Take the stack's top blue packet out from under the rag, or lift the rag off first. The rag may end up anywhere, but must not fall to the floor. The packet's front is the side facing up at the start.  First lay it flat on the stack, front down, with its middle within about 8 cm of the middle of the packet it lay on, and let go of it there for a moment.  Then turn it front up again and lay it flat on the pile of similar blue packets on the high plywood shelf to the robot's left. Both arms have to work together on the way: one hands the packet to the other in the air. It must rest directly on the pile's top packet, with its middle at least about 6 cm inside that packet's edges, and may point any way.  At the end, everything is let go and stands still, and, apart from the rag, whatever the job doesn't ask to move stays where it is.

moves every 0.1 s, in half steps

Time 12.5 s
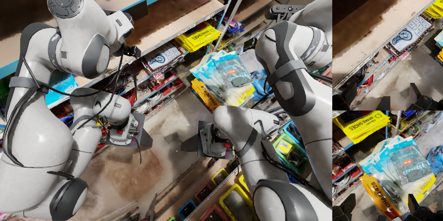C571 R609617369507588547600497492088e576571222 L458619361505589545599501487088e417602225

R511514530496508509500
R522526559490518521500
R544556601483532533500
R564578635477542542500
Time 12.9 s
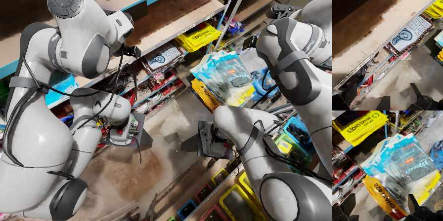C571 R611621374503589545598505484088e578564230 L458619361505589545599501487088e417602225

R586606650473548541500
R600626655468550538500
R608644645468552532500
R609654633469552528500
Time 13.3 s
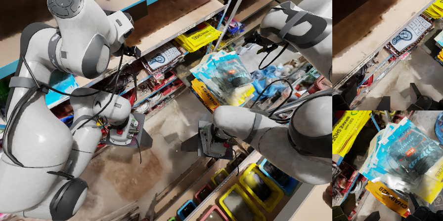C571 R623638391495594534589520459088e586547261 L458619361505589545599501487088e417602225

R609662614472550521500
R607666598473548517500
R605670580476546512500
R604674566477546507500
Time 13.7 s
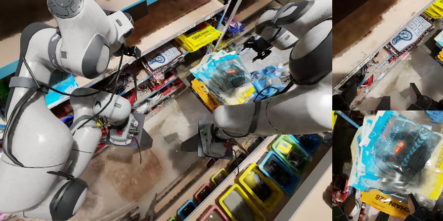C571 R637663402493597523575520437088e593544293 L458619361505589545599501487088e417602225

R604678550477544505500
R603680538478544503500
R604682525478542501500
R602684515479540499500
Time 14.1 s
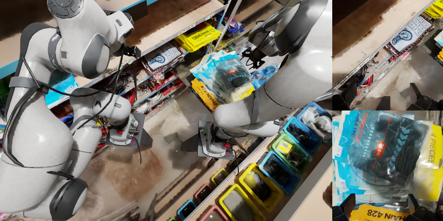C571 R648685404495599513562514423088e598551316 L458619361505589545599501487088e417602225

R599686502479538497500
R596686488480538494500
R581660487484532493500
R570634490487526495500
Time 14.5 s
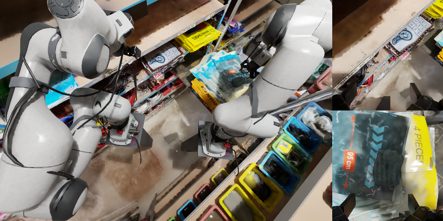C571 R661714399499600502547502412088e605565336 L458619361505589545599501487088e417602225

R548582503493518497500
R532540515498512499500
R519512520502508500500
R513498520504506499500
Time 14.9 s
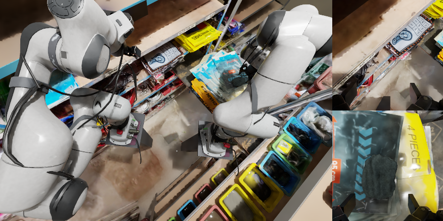C571 R665722398500600499544499410088e608572342 L458619361505589545599501487088e417602225

R510496516502506500500
R507498513
R506500509
R503502503
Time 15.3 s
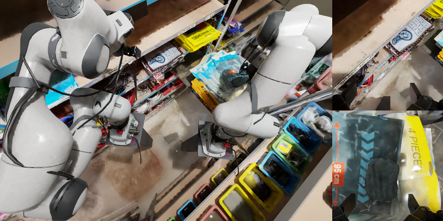C571 R666722400500600500542500409088e608572342 L458619361505589545599501487088e417602225

R502504500
hold
hold
hold
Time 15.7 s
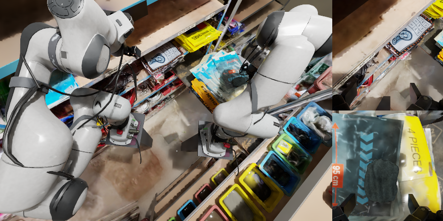C571 R666722400500600500541500409088e608573342 L458619361505589545599501487088e417602225

R496498501
R496498501
hold
hold
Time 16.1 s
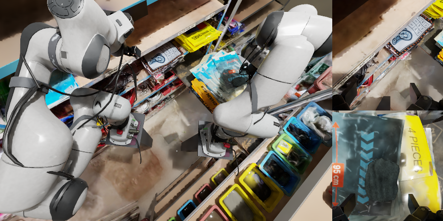C571 R666722400500600499541500409088e608573343 L458619361505589545599501487088e417602225

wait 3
R500516502
R501534506502502500500
R504558509502504500500
R505576513
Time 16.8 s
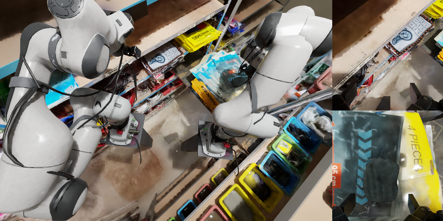C571 R665725400499600499540499408088e608574344 L458619361505589545599501487088e417602225

R508580515
R509578514
R511564514
R511550514
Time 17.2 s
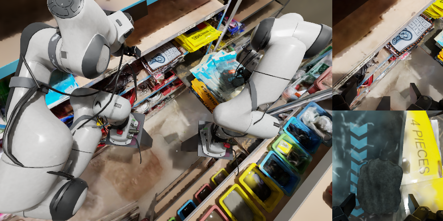C571 R665736400499600498539498408088e610582348 L458619361505589545599501487088e417602225

R511530514506500499460
R509516514506500499460
R509506512506498499460
R507502513506498499460
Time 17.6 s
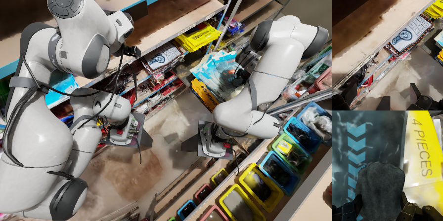C571 R666738401500600498538498408061e611584350 L458619361505589545599501487088e417602225

R506502509506498499460
R506504507504498499460
R505504505504498499460
R505502503502498500460
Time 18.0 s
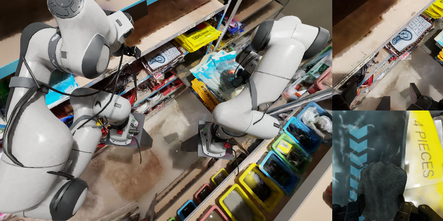C571 R666739401500600499538499407055e612584349 L458619361505589545599501487088e417602225

R503502503502498500460
hold
hold
hold
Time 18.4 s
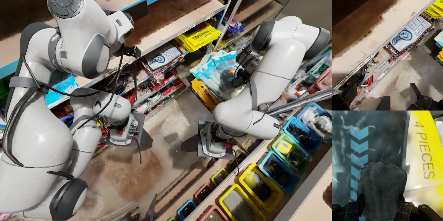C571 R666739402500600500539500408055e613584349 L458619361505589545599501487088e417602225

hold
R500478500
R500454500
R482432504
R464412504498504500490
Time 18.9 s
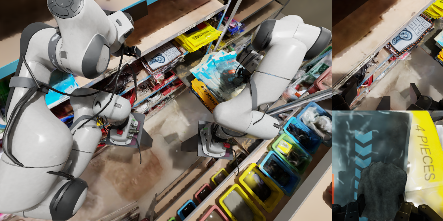C571 R667736404501600502539501408055e611583349 L458619361505589545599501487088e417602225

R411422513496512501490
R362438514495520503490
R323460516495526503490
R307476516492528502490
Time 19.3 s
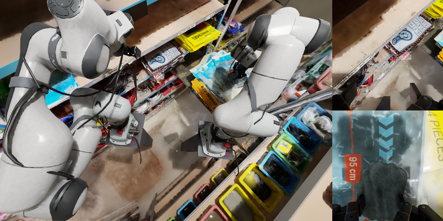C571 R650729411500600502533502406055e602578348 L458619361505589545599501487088e417602225

R309484516494530501490
R317484518496532499490
R326484520498534499490
R330482521498534499490
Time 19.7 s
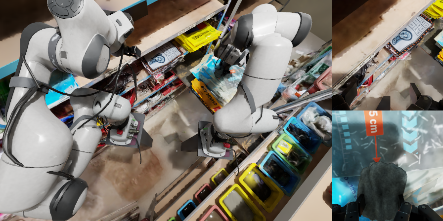C571 R621730418499600501521501402055e587576349 L458619361505589545599501487088e417602225

R333482522498534499490
R333484524498534499490
R339492525498534499490
R347498529498534499490
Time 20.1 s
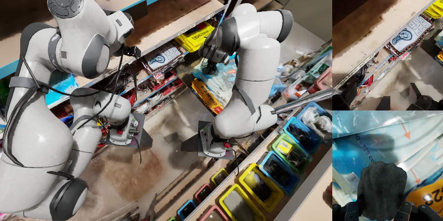C571 R595729424500600501507502400055e574577349 L458619361505589545599501487088e417602225

R392534521498526499490
R433566511496520499490
R478586501496514499490
R502590501496512499490
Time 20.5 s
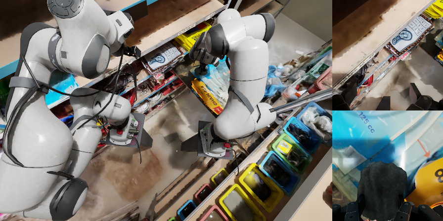C571 R582737425500600501501501400055e567582351 L458619361505589545599501487088e417602225

R509572502498510499490
R505550505498508500490
R500524508500506500533
R496506507500506502533
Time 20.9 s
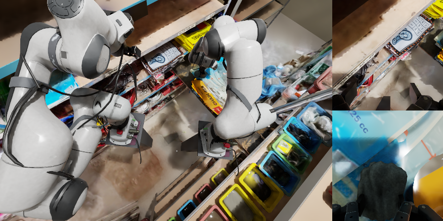C571 R584745425501600500499500400060e567589355 L458619361505589545599501487088e417602225

R496500507500506502533
R497500505500506502525
R496500501500506502515
R496498499500506500505
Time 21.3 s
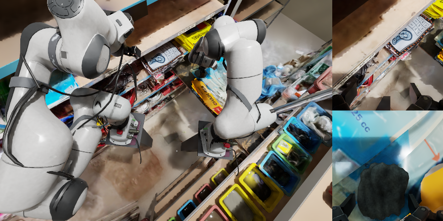C571 R584745426500600500499500400089e567590355 L458619361505589545599501487088e417602225

R496498499
R498498499
hold
hold
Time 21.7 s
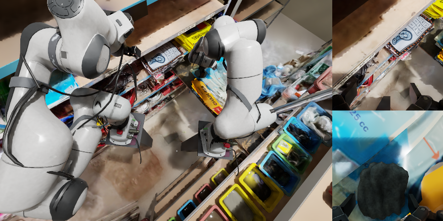C571 R583745426500600500496500400088e567590355 L458619361505589545599501487088e417602225

hold
hold
hold
hold
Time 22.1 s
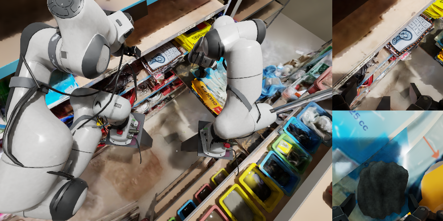C571 R583745426500600500496500400088e567590355 L458619361505589545599501487088e417602225

hold
R503498497
R503498497
R503498497
R503498497
hold
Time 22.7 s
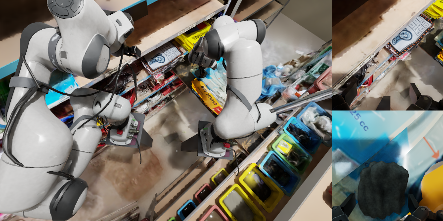C571 R583745426501600501496501400088e567589355 L458619361505589545599501487088e417602225

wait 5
R500472498
R500446498
R503416503500502502500
R506392507500506502500
R534404531506522499487
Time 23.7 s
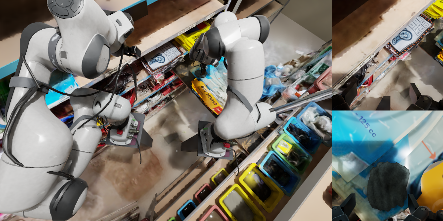C571 R585736429501600503494503400087e566585352 L458619361505589545599501487088e417602225

R559426552510536498487
R586462577515550494477
R602492595517558492486
R610510618521564491474
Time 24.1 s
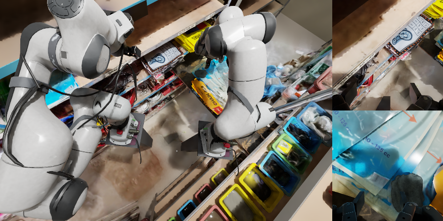C571 R597727438506599509470511405062e567583351 L458619361505589545599501487088e417602225

R613524634524566490484
R615532644527568492473
R616536647528568489482
R617536651528568489476
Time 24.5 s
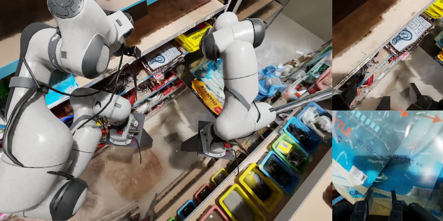C571 R614727455516597517440524423034e568594357 L458619361505589545599501487088e417602225

R617536651528566489486
R615538652527566492474
R615540652527566492485
R599540633523556495480
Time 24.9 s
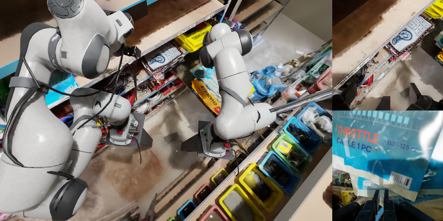C571 R632728473529593522420537453009e571612363 L458619361505589545599501487088e417602225

R582540612519546495489
R549540577512526497493
R526536551506514499500
R511528530
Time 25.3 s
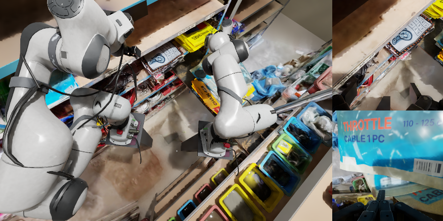C571 R639731483535591523415541468000e578627365 L458619361505589545599501487088e417602225

R507520521
R508514515
R512510509
R512506509
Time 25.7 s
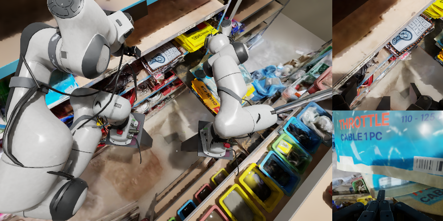C571 R640733484535591523414541469000e580631365 L458619361505589545599501487088e417602225

R507502511
R496498511
R490496509
R489496505
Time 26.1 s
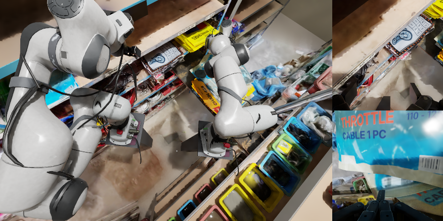C571 R640733486535591523414541469000e582632365 L458619361505589545599501487088e417602225

R494498499
R497500497
R499500494
R499500494
R499500496
R501500496
R501500496
R501498496
R501498496
